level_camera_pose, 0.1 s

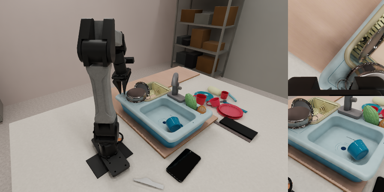R -109 386 685, 11 99 12, 98 -8 -20, 18. Camera 508, 0 51 86, 100 0 0
R473596421511599512598492480018

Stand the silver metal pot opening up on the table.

R473597421512599513597491479019
